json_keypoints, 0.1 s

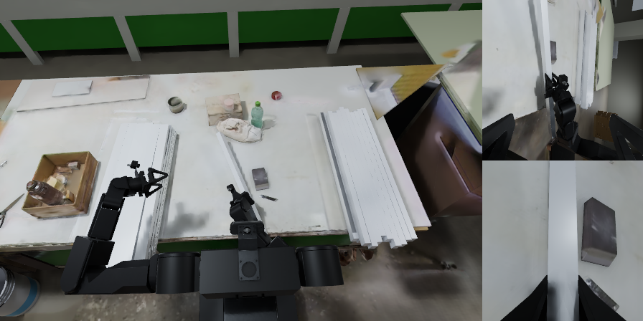R 430 -7 59, 75 -19 -64, 24 -82 52, 24. L 391 331 312, 38 -81 -45, 4 -47 88, 89. Camera -156 16 1273, 55 -1 -84, -4 -100 -2
{"right": {"points": [340.6, 15.7, 135.6, 424.9, 10.6, 47.6, 435.2, -25.4, 70.5]}, "left": {"points": [344.4, 428.2, 365.4, 392.9, 305.8, 359.9, 388.2, 356.9, 263.5]}}

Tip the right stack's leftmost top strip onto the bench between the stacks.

{"right": {"points": [346.1, 46.0, 130.0, 433.3, 30.3, 48.6, 438.7, 14.7, 59.8]}, "left": {"points": [344.6, 428.3, 365.2, 393.1, 305.7, 359.9, 388.3, 357.2, 263.0]}}
